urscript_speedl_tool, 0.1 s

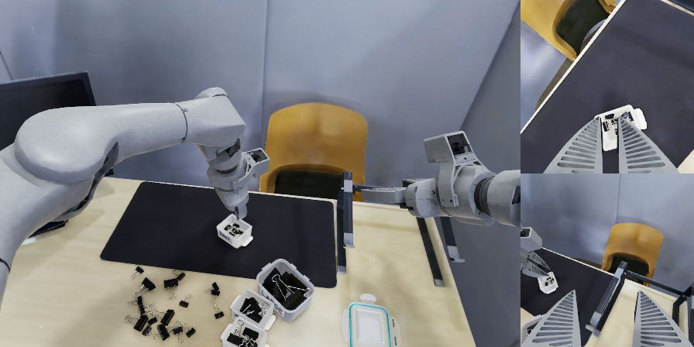R 274 510 552, -26 64 72, 94 0 33, 88. L -35 713 671, 7 95 31, 54 22 -81, 22. Camera 800, 2 65 76, 100 -3 0

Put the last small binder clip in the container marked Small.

speedl(in_tool([0.000, 0.000, 0.000, 0.00, 0.00, 0.00]), a=5) # right
rq_move(63) # right
speedl(in_tool([-0.109, -0.042, -0.117, -0.19, -0.20, -0.01]), a=5) # left
rq_move(128) # left
